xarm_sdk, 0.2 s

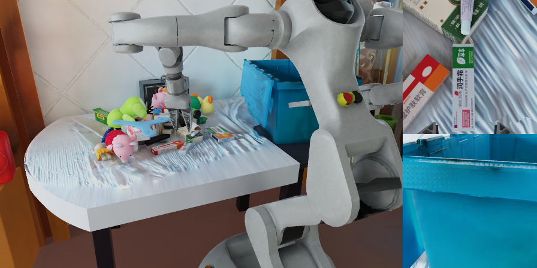R 290 -256 218, 94 0 -34, 0 -100 -1, 119. L 432 238 125, 19 -18 -97, -64 -77 2, 48. Camera -747 648 611, 85 -36 -38, -39 -92 1
right.set_servo_cartesian([289.7, -255.9, 217.9, -178.6, -70.0, -1.3])
right.set_gripper_position(841)
left.set_servo_cartesian([432.3, 237.7, 125.1, 178.8, -14.9, -39.5])
left.set_gripper_position(339)

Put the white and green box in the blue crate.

left.set_servo_cartesian([428.4, 241.5, 118.7, 178.9, -14.1, -39.5])
left.set_gripper_position(353)
